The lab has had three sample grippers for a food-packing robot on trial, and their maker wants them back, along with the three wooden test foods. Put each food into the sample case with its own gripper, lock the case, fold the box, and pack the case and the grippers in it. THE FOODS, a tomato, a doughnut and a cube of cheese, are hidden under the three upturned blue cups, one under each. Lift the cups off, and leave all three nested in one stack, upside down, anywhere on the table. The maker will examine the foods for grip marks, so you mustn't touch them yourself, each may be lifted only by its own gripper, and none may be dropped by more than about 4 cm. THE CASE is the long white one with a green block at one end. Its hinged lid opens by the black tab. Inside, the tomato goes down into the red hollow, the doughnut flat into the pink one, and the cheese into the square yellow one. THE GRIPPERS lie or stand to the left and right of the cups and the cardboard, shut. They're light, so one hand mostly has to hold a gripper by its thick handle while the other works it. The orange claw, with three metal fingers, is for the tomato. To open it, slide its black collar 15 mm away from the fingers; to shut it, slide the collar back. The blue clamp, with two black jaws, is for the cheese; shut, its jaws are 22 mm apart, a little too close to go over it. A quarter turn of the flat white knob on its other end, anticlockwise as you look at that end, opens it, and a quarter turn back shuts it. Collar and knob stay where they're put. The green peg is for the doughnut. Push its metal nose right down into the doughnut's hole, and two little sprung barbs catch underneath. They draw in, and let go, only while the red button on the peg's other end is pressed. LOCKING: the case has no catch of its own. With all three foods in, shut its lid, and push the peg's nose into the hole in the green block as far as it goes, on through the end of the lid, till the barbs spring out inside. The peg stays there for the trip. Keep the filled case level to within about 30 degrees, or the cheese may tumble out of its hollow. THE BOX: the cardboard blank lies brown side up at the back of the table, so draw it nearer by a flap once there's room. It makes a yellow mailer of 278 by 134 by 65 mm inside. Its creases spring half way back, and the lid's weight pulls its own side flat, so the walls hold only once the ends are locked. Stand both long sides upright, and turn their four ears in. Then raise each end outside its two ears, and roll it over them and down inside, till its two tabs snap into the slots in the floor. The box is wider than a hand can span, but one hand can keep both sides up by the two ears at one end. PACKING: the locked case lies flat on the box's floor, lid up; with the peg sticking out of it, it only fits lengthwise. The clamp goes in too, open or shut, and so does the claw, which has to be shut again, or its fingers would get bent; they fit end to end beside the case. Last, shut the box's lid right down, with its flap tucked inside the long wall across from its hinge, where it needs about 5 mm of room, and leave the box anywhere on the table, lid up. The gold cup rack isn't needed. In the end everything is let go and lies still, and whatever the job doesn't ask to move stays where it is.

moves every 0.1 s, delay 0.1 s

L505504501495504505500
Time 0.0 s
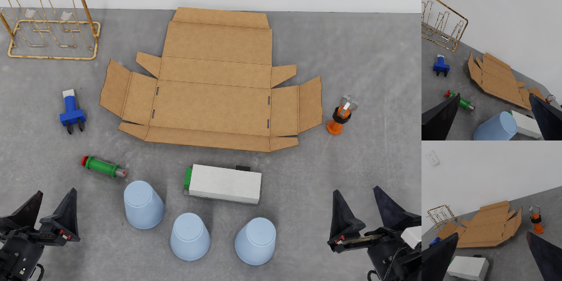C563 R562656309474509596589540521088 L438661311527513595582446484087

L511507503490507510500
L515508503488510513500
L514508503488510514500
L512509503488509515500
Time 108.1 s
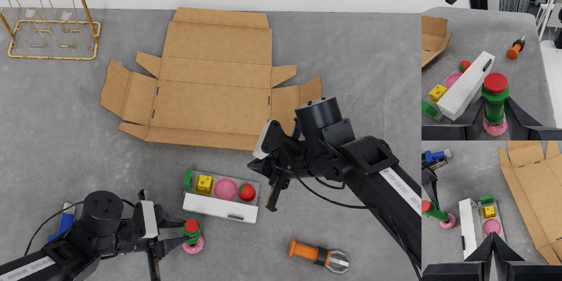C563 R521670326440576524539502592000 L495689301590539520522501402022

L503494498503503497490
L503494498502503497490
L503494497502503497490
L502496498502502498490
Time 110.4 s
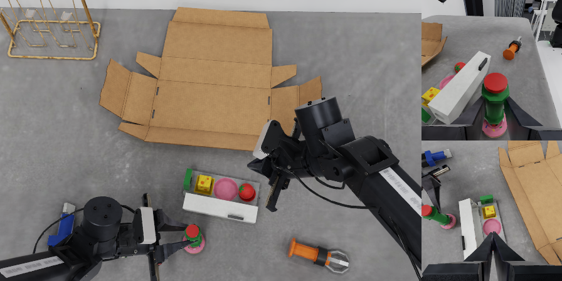C563 R521670326440577524539502592000 L496693300593533518517504402022

L495511502497498503490
L496512499497498503490
L497512497497498503490
L496512497495498504490
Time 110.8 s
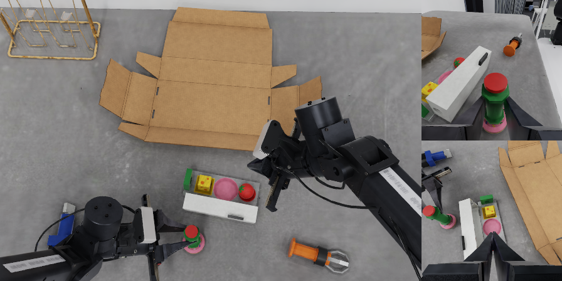C563 R521670326440577524539502592000 L495695300592535517518502402022

L495514496494499505490
L493517494492499507490
L494516494492499506490
L494516494492498506490
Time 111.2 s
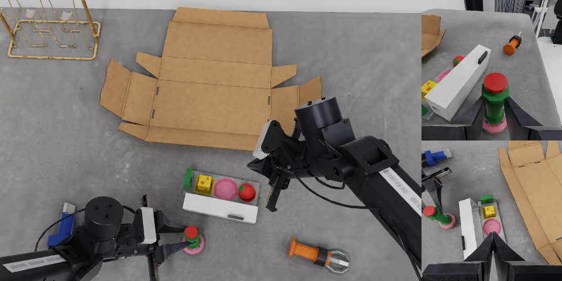C563 R521670326440577524539502592000 L495696300592536517518501402022

L496503497495498504490
L498491499498498503490
L502481503500499501490
L505471508504499498490
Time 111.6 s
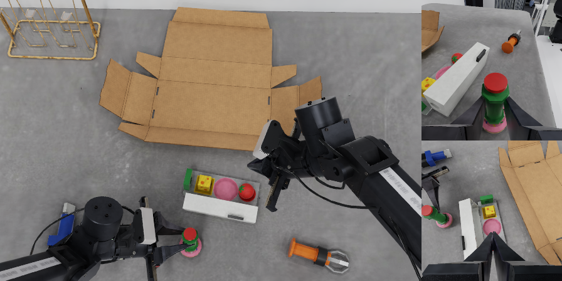C563 R521670326440577524539502592000 L495694299591538517518499402022

L503481506502499498490
L501494502
hold
hold
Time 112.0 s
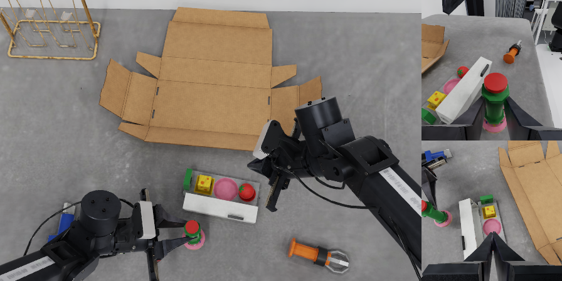C563 R521670326440577524539502592000 L496688300592536518518502402022

hold
hold
hold
hold
hold
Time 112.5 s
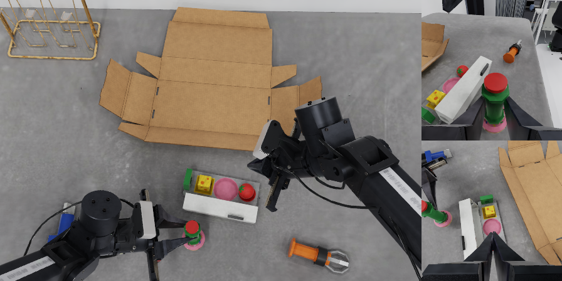C563 R521670326440577524539502592000 L496688300591536518519501402022

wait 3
L500485500
L500470500
L500470500
L503476505499504501490
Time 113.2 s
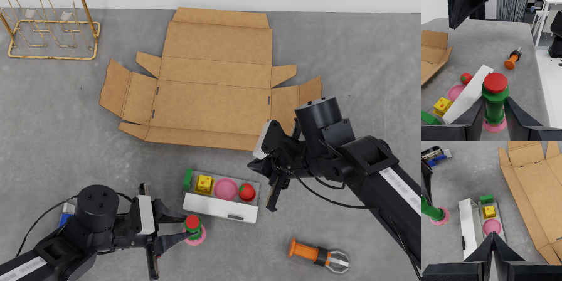C563 R521670326440577524539502592000 L496680301592535519519503402022

L507476511498508502490
L506481509500508501490
L509494513500512500490
L514504521499517501490
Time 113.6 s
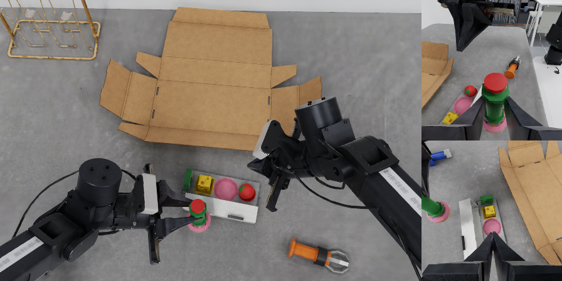C563 R521670326440577524539502592000 L499672305592536512512502401022

L511502518500513500490
L512499516501515499490
L515500521500518499490
L511501516500514499490
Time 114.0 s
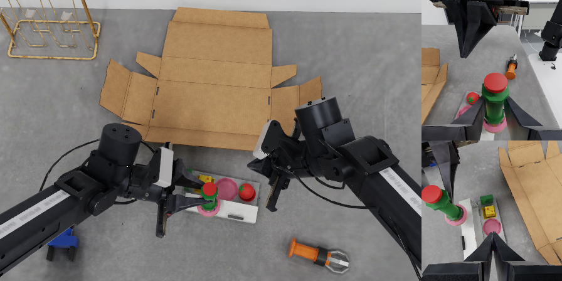C563 R521670326440577524539502592000 L504673314593537496495501400022

L510502514499515500490
L514500520499519499490
L511501514499515499490
L507510510498514499490
